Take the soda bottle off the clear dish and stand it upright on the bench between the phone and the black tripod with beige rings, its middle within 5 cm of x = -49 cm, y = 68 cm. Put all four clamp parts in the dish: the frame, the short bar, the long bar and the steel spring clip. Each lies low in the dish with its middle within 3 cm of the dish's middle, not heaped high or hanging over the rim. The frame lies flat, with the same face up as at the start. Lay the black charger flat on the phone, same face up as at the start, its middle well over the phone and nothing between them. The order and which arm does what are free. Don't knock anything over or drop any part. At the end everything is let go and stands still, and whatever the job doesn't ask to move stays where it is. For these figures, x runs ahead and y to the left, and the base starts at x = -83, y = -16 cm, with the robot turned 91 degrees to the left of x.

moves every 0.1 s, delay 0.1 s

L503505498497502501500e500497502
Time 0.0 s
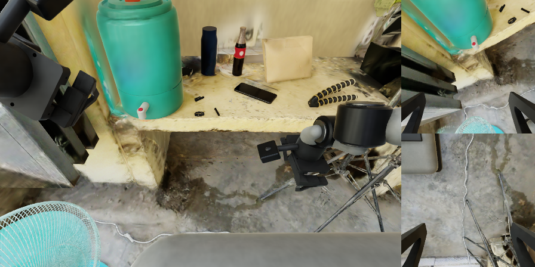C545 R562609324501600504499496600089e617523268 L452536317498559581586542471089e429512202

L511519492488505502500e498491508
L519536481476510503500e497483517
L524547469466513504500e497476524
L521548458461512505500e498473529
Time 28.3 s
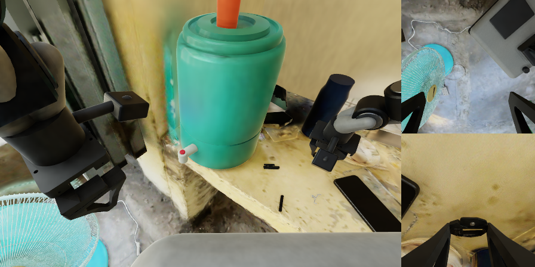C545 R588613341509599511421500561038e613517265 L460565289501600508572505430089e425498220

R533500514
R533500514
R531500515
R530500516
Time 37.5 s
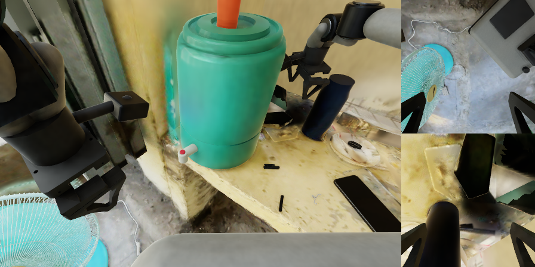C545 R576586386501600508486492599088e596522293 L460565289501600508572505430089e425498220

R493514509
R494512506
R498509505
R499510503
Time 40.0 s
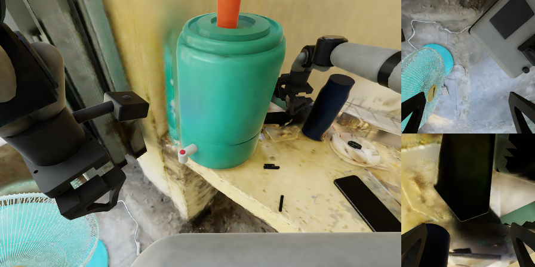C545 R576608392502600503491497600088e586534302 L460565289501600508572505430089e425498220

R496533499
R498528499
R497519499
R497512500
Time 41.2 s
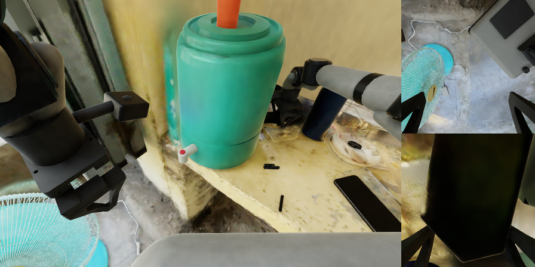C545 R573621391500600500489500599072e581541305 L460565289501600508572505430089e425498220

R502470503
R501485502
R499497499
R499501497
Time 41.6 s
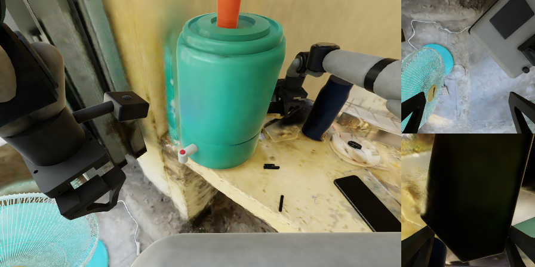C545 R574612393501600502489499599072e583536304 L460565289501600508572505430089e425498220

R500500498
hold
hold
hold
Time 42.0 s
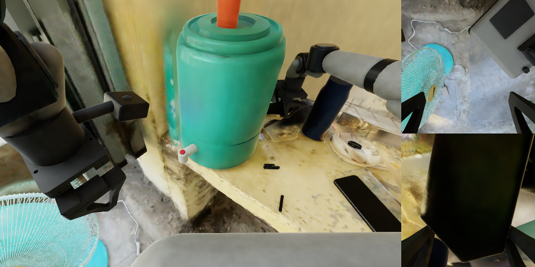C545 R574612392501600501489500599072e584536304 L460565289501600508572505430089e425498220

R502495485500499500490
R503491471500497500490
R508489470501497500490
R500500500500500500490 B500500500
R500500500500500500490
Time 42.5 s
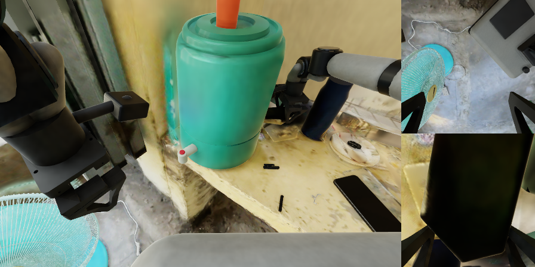C545 R575612386501600499487502599072e588535301 L460565289501600508572505430089e425498220

R489503501
R485503493499496502490
R501498503
R502497505
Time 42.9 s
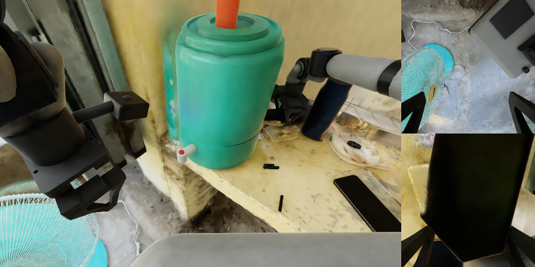C545 R573614385501600497486503599072e588535301 L460565289501600508572505430089e425498220

R501498504
R501499503
R501499502
R501499502
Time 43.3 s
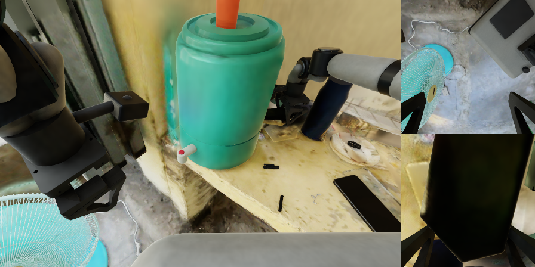C545 R573613386500600498488502599072e588534301 L460565289501600508572505430089e425498220

R500498502
R503496506502500499490
R505494509
R506488511503500499490
R503483511
R502474508
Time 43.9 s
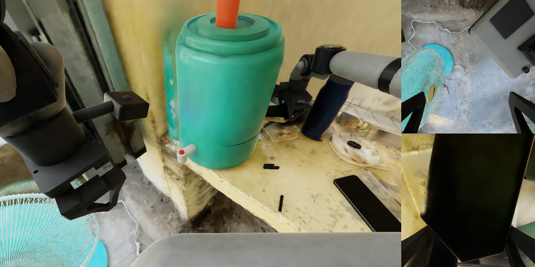C545 R576611388501600500488500599072e588534301 L460565289501600508572505430089e425498220

R502467505501501500490
R501467503
R500469502
R501469501500503500490
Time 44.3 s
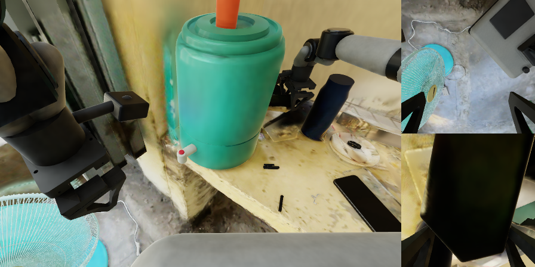C545 R576601390501600501488499599072e587529301 L460565289501600508572505430089e425498220

R500465501500504500490
R500459502501504500490
R500456502501505500490
R501458501501507500490
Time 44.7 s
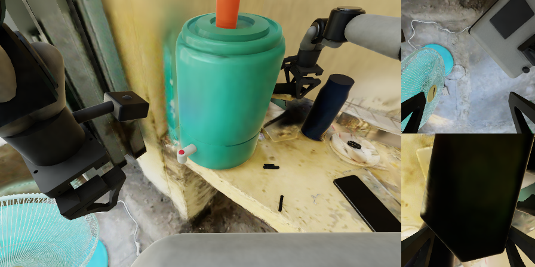C545 R576591390501600500492500600072e588525300 L460565289501600508572505430089e425498220

R501461500501508500490
R502455497501511501490e493472494
R504448493500515501490e491468492
R508448488501518499490
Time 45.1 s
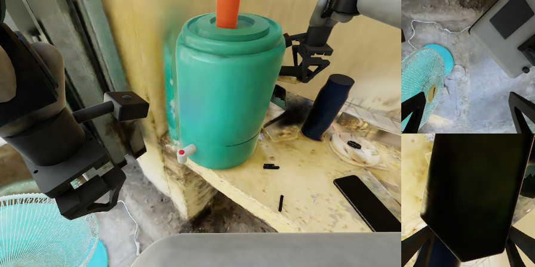C545 R577574389500600500507500600072e587516298 L460565289501600508572505430089e425498220

R507456482501518500490
R509474472500515499490
R511484468500514499490
R511493466500511500490e513479472
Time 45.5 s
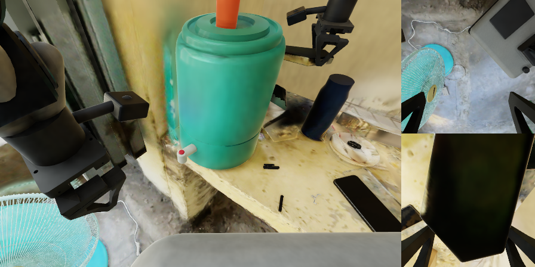C545 R580559381501600501530499595072e588506291 L460565289501600508572505430089e425498220

R512496467501510500490e512481471
R511499467501508499490
R510502468501507499490
R510506468501506500490
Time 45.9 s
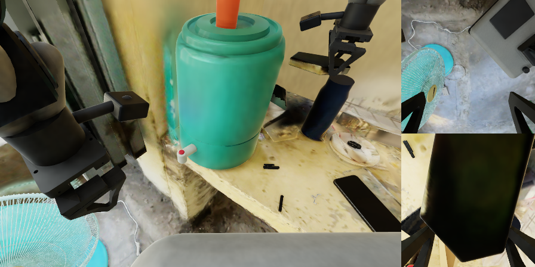C545 R583560368501600500542499591072e594500281 L460565289501600508572505430089e425498220

R512511467500506500490
R512512467500506500490
R511512468500506500490
R510513468500505500490
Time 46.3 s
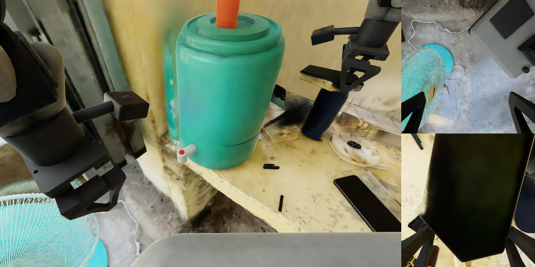C545 R587564356500600500548499588072e600498271 L460565289501600508572505430089e425498220

R511515468500505499490
R511516469500505499490
R510516469500506500490
R510517470500506500490
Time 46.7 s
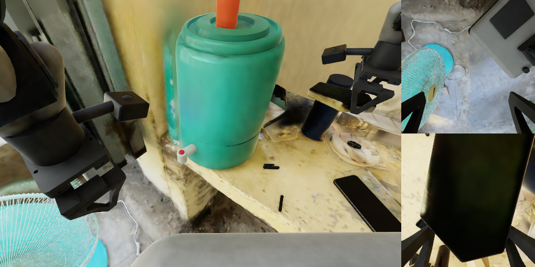C545 R590570345501600500553499585072e604498263 L460565289501600508572505430089e425498220

R511519470500506500490
R511521470500506500490
R511521469500507500490
R511523469499508500490
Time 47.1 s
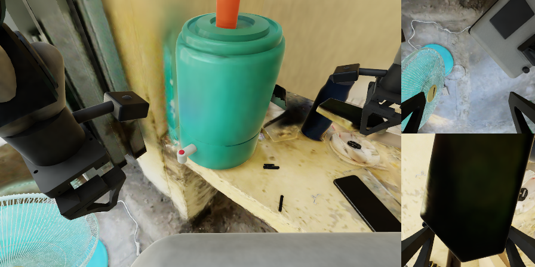C545 R594576335501600502559498581072e607499254 L460565289501600508572505430089e425498220

R510523470499508500490
R510524471499508500490
R510524471499508501490
R512525472499509501490
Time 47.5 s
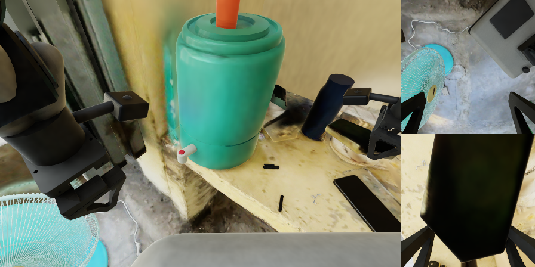C545 R598586323501600502568498573072e609501247 L460565289501600508572505430089e425498220

R512525472499510500490
R510526474499511500490
R509526475499511501490
R511528476499512501490
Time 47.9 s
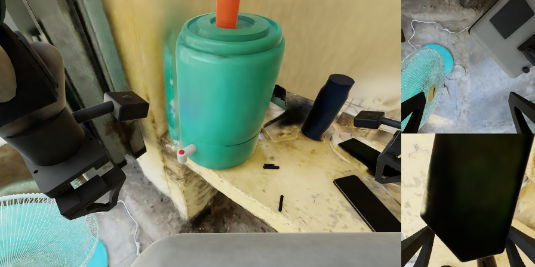C545 R603595313501600502578498563072e610503242 L460565289501600508572505430089e425498220

R512528477499513501490
R508518485499509500490
R507515488499508500490
R506516489499508500490
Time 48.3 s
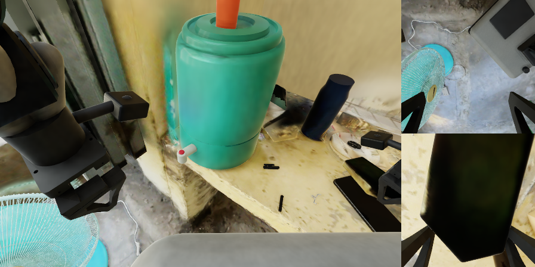C545 R607604306501600501586499551072e611504241 L460565289501600508572505430089e425498220

R509518488499509500490
R506514490499507501490
R504512492499505501490
R504510495500505500490
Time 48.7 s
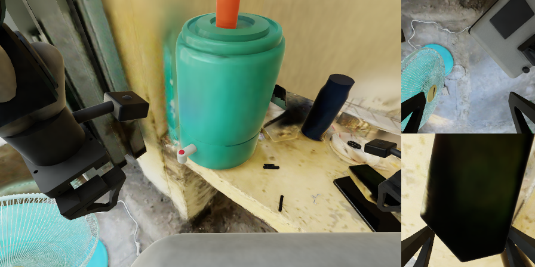C545 R609609304500600501590499543072e612505242 L460565289501600508572505430089e425498220

R503510495500504500490
R502509495499503500490
R502508495499503500490
R502507496499503500490
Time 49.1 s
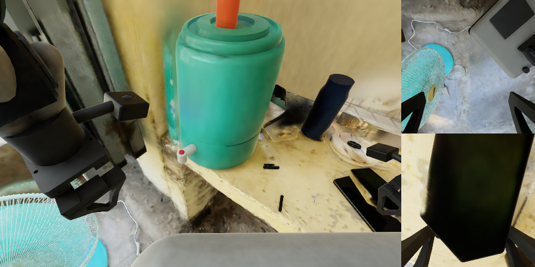C545 R610612303501600501593499538072e612506242 L460565289501600508572505430089e425498220

R501507496499503500490
R501507496500503500490
R500505497
R500503497
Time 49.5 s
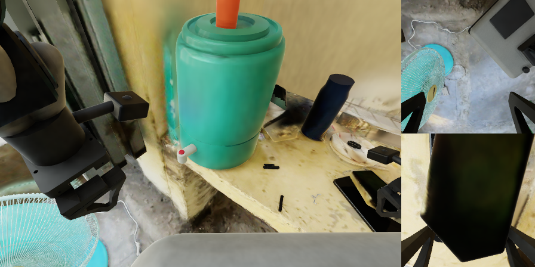C545 R611614302501600501594499535072e612507243 L460565289501600508572505430089e425498220

R500502498
R500502498
R500502498
R500501498
R500501498
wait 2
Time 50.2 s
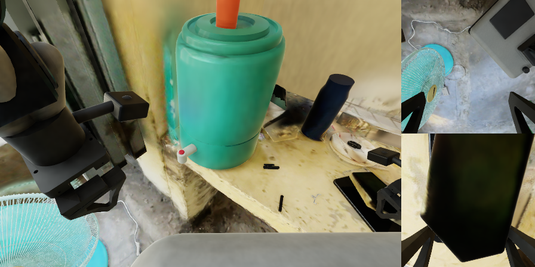C545 R611614301501600501594499534072e612507243 L460565289501600508572505430089e425498220

hold
R500507498
R500515497499500500490
R499515497
R498509499
R499505501
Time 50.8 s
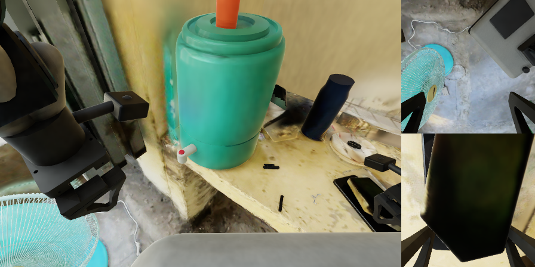C545 R611619300501600500594500534072e613508245 L460565289501600508572505430089e425498220

R500505501
R499503500500499500519
R499502500500499501519
R499500500500500501517
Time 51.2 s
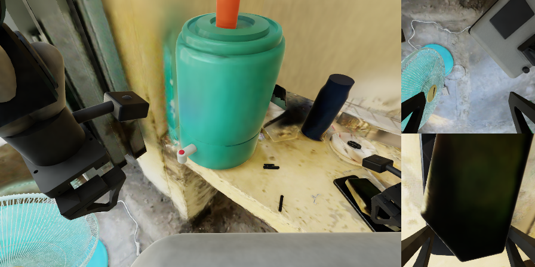C545 R611620301501600500594499534080e613509246 L460565289501600508572505430089e425498220

hold
hold
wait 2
R500490500
R500480500
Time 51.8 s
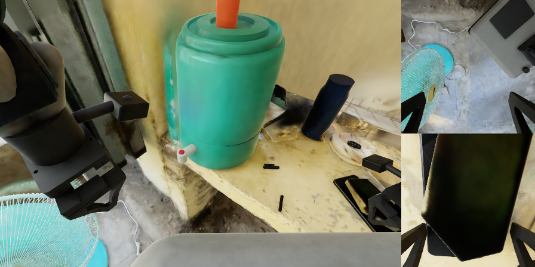C545 R611620301500600500594500534089e613508246 L460565289501600508572505430089e425498220

R500471501
R500467502
R500470504502499499460
R500475503501499499460
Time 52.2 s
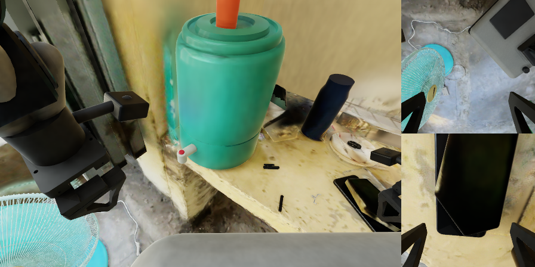C545 R611612299499600498594501534089e612506241 L460565289501600508572505430089e425498220

R500486502501499500473
R500493502501500500494
R500497501
R499498502
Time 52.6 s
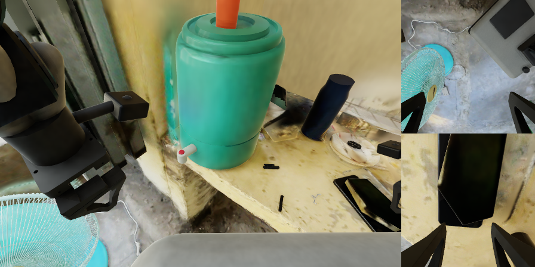C545 R611607300500600499594500534048e611504238 L460565289501600508572505430089e425498220

R499498502
R499498502
R499498501
hold
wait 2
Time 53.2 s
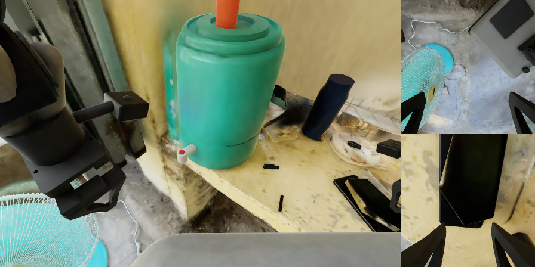C545 R611606300500600500594500534048e611504238 L460565289501600508572505430089e425498220

hold
R500500502501499500500e500500500
R500501506502497499500e500500501
R500501513504493499500e500501503
R498502520507489499500e501501504
R494503525508486500500e501501505
R491503529509483500500e501502507
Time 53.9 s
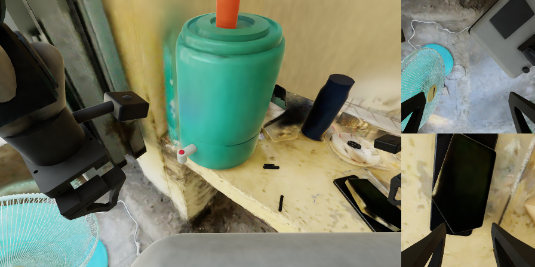C545 R612606306502600507590495543048e611504238 L460565289501600508572505430089e425498220

R488504530509479499500e501502509
R482504530508475500500e501503509
R475504528507472500500e502503510
R471504525507470500500e502503510
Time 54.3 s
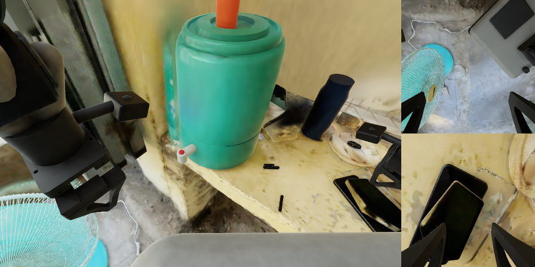C545 R608605318500598520576487564048e611505241 L460565289501600508572505430089e425498220

R466503522506467500500e501503510
R463504515504465499500e501504511
R460507507501463498500e501504511
R460510498499462497500e501505512
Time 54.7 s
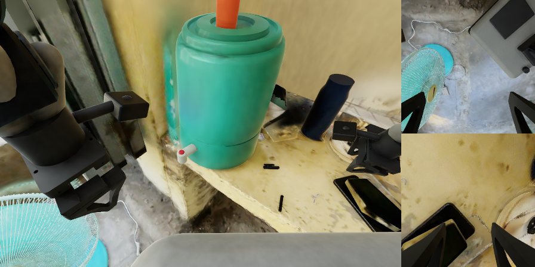C545 R595605329490595528535476591048e612506245 L460565289501600508572505430089e425498220

R463512492497462496500e501505511
R467514485495463495500e501505511
R473515481494464493500e501505510
R479513479495465492500e500504509
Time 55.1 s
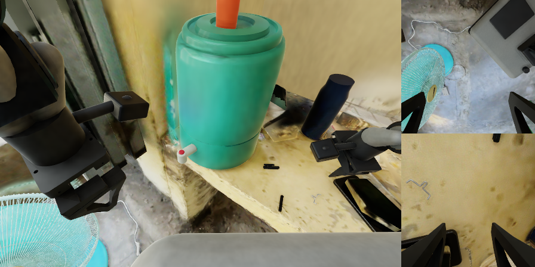C545 R581609327485597518483479596048e612508249 L460565289501600508572505430089e425498220

R485513477494468491500e500504508
R491512478494471491500e500503508
R494513478494474491500e500504508
R499512481495478491500e500503507
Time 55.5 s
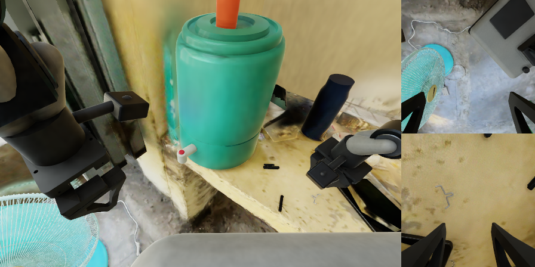C545 R576612320492599508442489581048e612509251 L460565289501600508572505430089e425498220

R500510483495482493500e500503505
R501508486496487495500e500503504
R501506490497492496500e500502503
R500504494498496498500e500501502
